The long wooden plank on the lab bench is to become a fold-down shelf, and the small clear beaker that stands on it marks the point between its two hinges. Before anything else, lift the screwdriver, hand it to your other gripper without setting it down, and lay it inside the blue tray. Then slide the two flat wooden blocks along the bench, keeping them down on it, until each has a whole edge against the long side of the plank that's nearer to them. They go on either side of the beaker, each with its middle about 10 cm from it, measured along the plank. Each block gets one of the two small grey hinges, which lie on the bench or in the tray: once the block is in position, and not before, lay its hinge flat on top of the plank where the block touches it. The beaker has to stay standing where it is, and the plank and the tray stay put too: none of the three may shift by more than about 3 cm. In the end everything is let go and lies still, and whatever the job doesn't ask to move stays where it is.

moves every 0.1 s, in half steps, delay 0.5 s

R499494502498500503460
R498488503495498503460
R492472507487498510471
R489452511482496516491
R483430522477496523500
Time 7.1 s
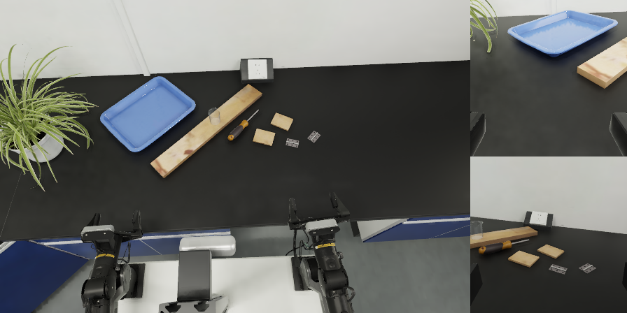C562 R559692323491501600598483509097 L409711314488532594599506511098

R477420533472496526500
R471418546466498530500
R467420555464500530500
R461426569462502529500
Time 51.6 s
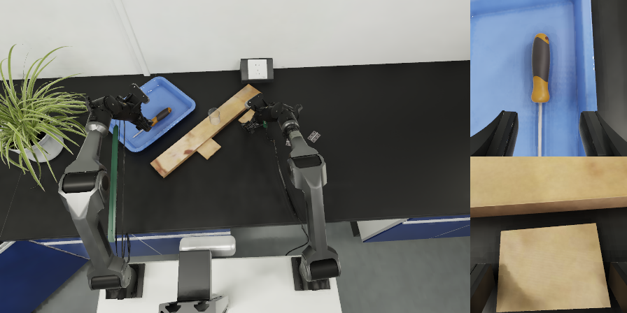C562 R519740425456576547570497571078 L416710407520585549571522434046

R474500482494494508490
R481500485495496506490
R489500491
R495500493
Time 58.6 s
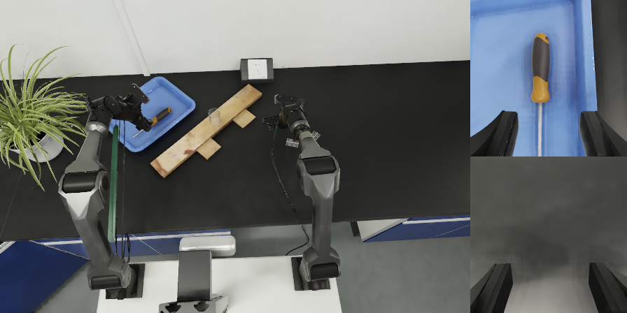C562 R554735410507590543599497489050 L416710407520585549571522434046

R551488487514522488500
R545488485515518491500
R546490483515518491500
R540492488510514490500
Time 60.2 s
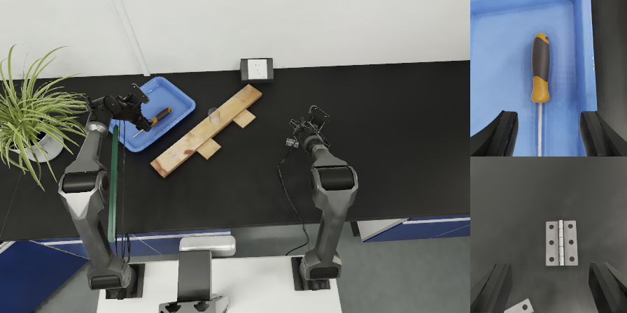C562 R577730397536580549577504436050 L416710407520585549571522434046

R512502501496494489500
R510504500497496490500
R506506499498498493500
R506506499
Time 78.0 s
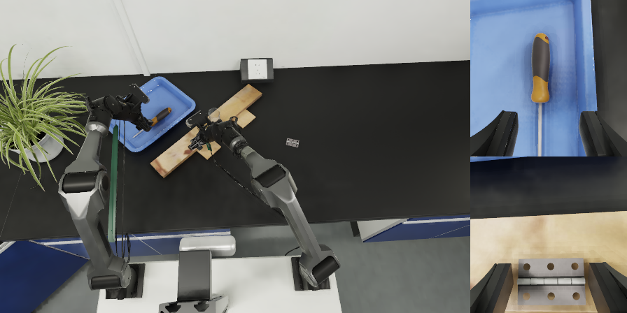C562 R467735400453578542567501574049 L416710407520585549571522433046

R500504497
R502500494
R506496492
R513484487
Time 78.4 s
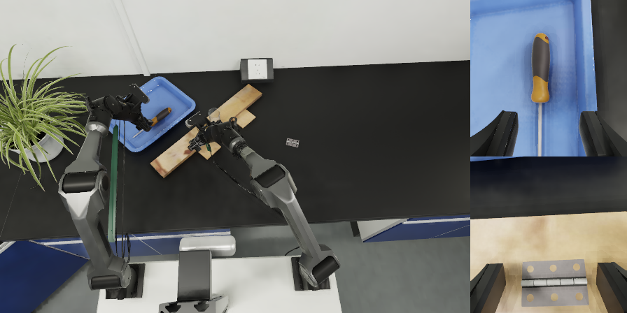C562 R466736400453577542567501574060 L416710407520585549571522433046

R516474482
R527456475
R534440470
R557440476502510504500
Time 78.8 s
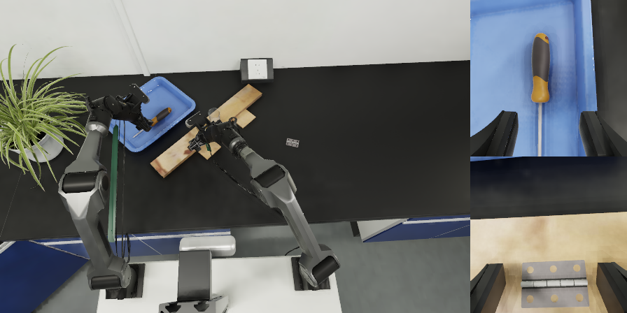C562 R466736400453577542567501574060 L416710407520585549571522433046

R574448487504522508500
R564466500505522509500
R569486516507528511500
R577502525507536513500
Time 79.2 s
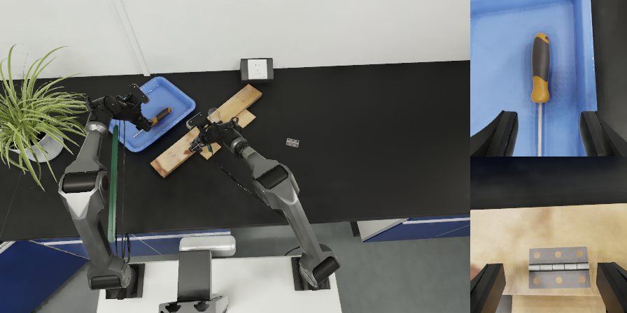C562 R469731396453578541566501575060 L416710407520585549571522433046

R565506524506532512500
R573508524509534512500
R579508522509536512500
R574506520510532510500
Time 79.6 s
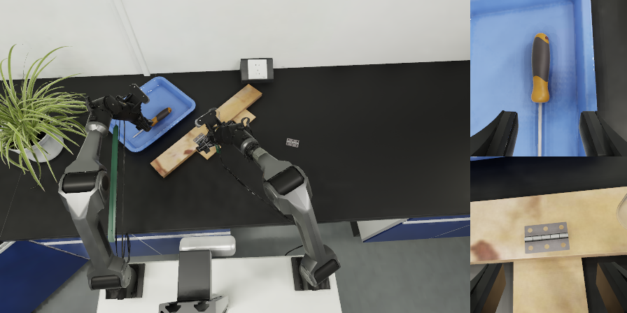C562 R479725393455576546572501569060 L416710407520585549571522433046

R579506519510534510500
R584508516511536509500
R583508512511534506500
R588508508512534504500
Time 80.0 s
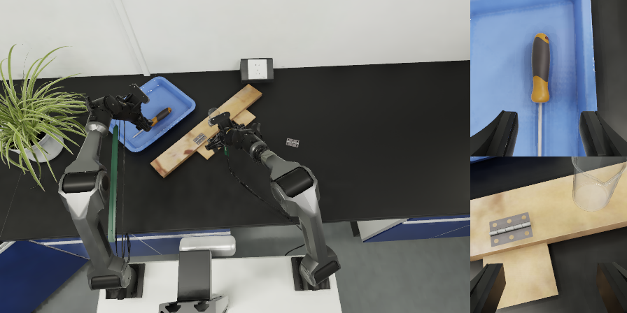C562 R490727395460572556583503556060 L416710407520585549571522433046

R593508505512534504500
R593508502513534503500
R595508499512534501500
R597508493513534500500
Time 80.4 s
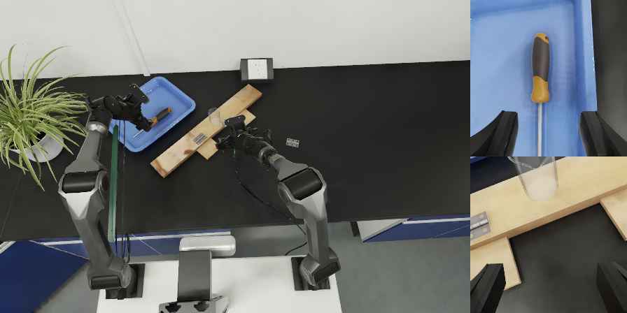C562 R502728396467568565591505541060 L416710407520585549571522433046

R600508490512532497500
R601508485514532496500
R599508481514530496500
R599508478514530496500
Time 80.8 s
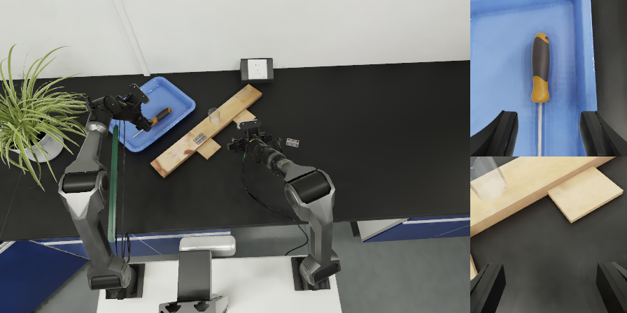C562 R515729395478564573597506524060 L416710407520585549571522433046

R571506487510522497500
R569506483509520495500
R571506477511522493500
R579508474511524493500
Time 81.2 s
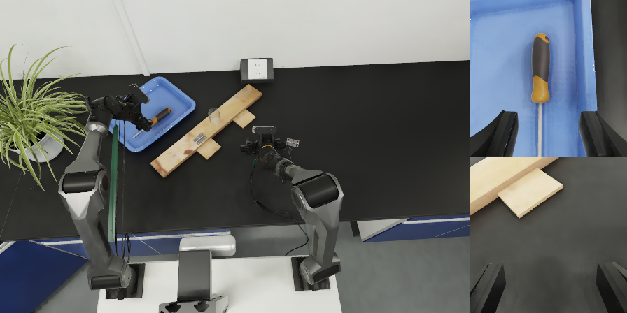C562 R530730391491560579600505508060 L416710407520585549571522433046

R566508481508520493500
R556506483508516493500
R548504484508512493500
R544506483506510492500
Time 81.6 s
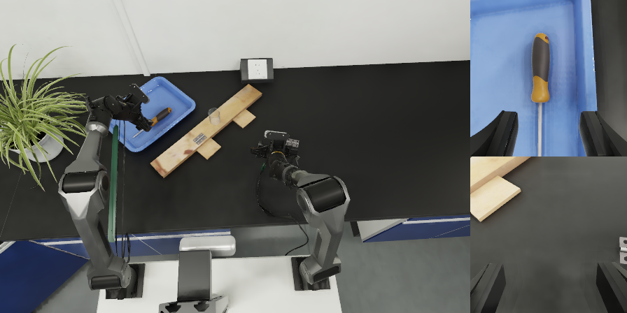C562 R540729387501557582600504496060 L416710407520585549571522433046

R538508487505508494500
R531508489505508494500
R529508492505506494500
R526508493503506492500
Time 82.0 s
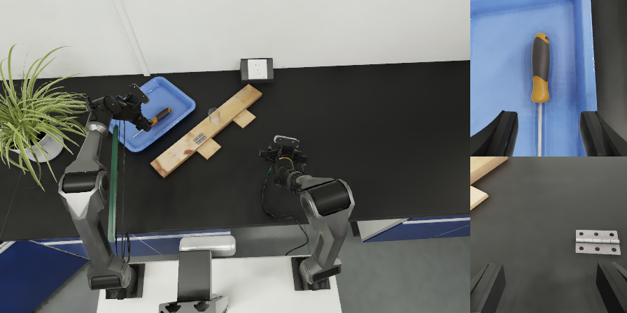C562 R549729383511554584599503486060 L416710407520585549571522433046

R526508493503506492500
R526508493503506492500
R523510493503504492500
R518510496502502494500
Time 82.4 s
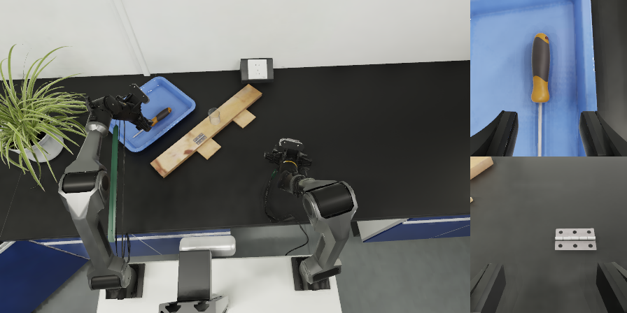C562 R553728381515552584598502482060 L416710407520585549571522433046

R514510498502500494500
R512510501502500494500
R510510500501500493500
R509510502501498493500
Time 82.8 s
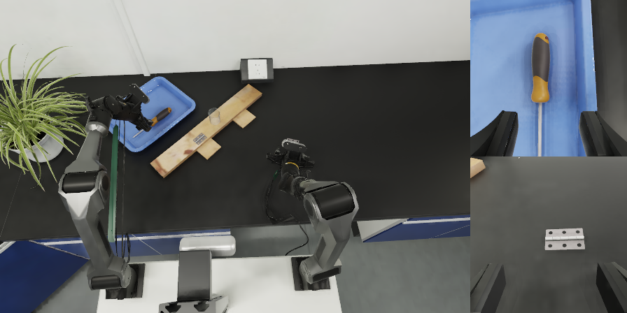C562 R555728379518551584598502479060 L416710407520585549571522433046

R509510502501498493500
R507510501
R503512500
R501510498
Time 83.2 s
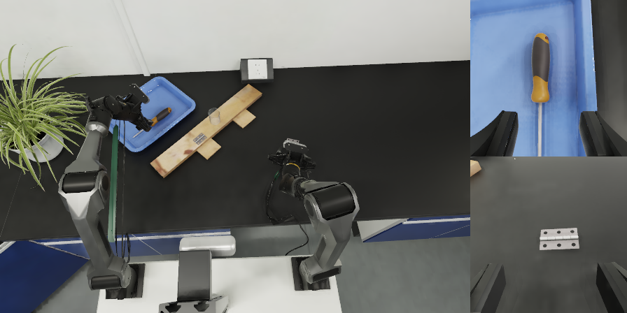C562 R556728379518551584597502478061 L416710407520585549571522433046

R500506500
hold
hold
hold
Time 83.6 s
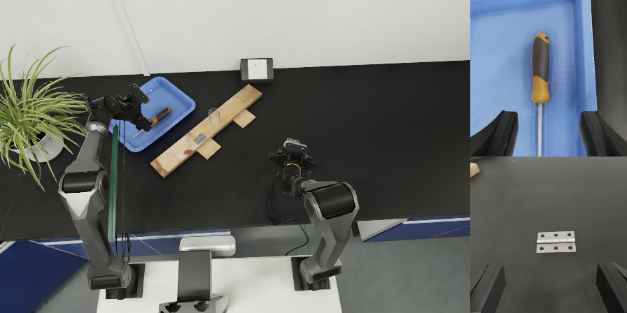C562 R557728379519550585598500478061 L416710407520585549571522433046

hold
R501502508502500501506
R502504517502500501506
R506512541
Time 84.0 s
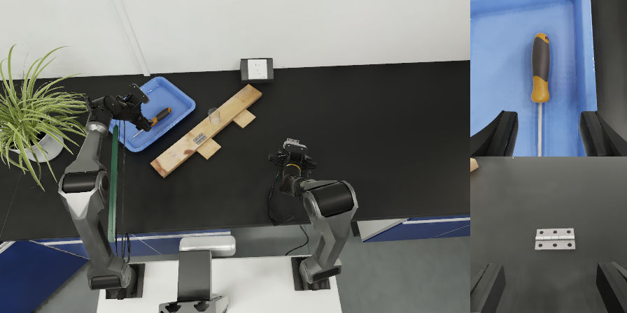C562 R557729379519550584598499478061 L416710407520585549571522433046

R507514562
R513520577
R516524579
R515524565
R512522553
R506518535
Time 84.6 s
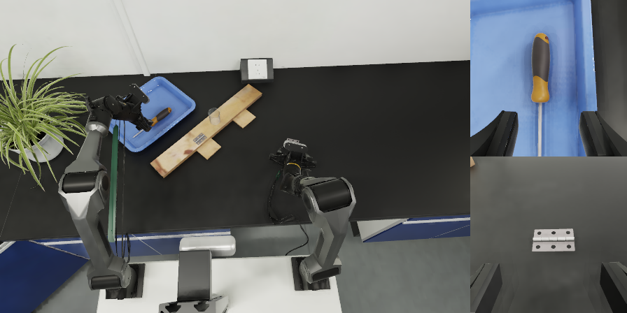C562 R558732384520550584598498478066 L416710407520585549571522433046

R501516524
R497508513
R497506508
R498506503
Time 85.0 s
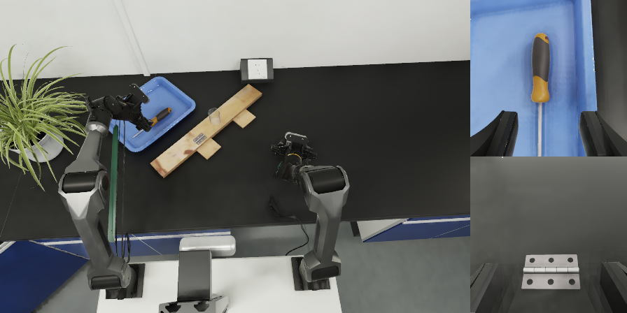C562 R562737395520550584598498478066 L416710407520585549571522433046

R497504500
R498504499497500500474
R498504499497500500474
R497504498497500500485
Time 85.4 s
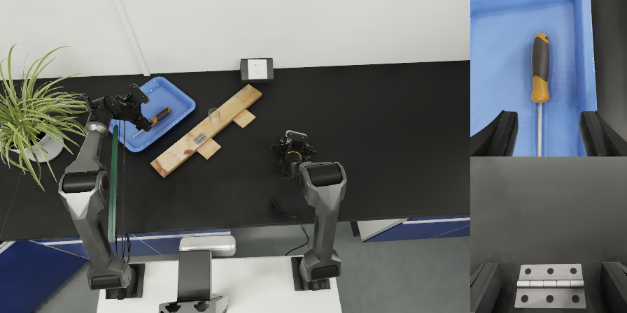C562 R562740397519549585598500478066 L416710407520585549571522433046

R497504498497500500492
R497504498497500500492
R497504498497500500492
R498500496
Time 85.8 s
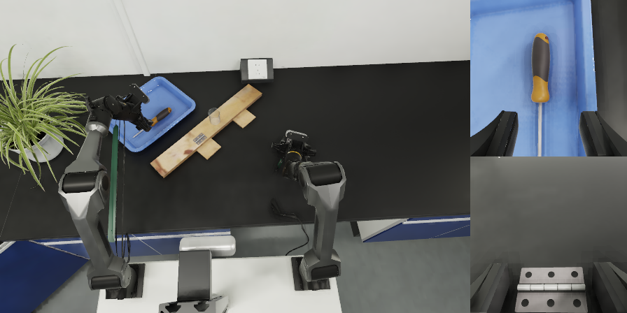C562 R562740398519548586598500478049 L416710407520585549571522433046

R498494493
R496482489
R494468482
R489456494494498498490
R484446510490498497490
R466444540490490497490
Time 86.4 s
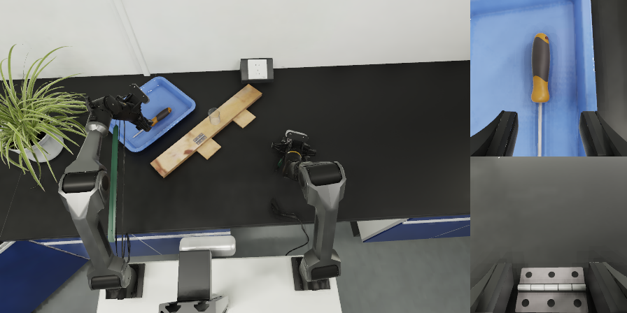C562 R562740398520548585598500478049 L416710407520585549571522433046

R452448561492482501490
R447454568492478504490
R441460565493474505490
R434466560495472506490
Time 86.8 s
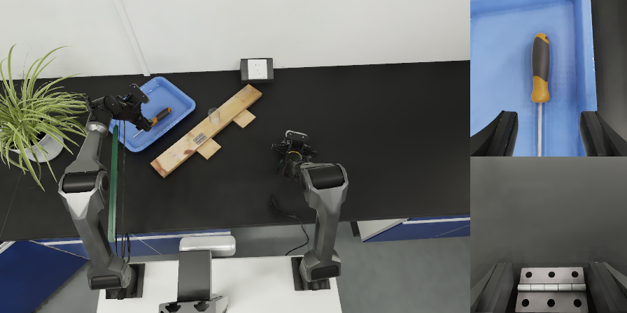C562 R562738396520554582598496479048 L416710407520585549571522433046

R429464561498470509490
R426460559501466508490
R421456558503464510490
R429454548503468510490
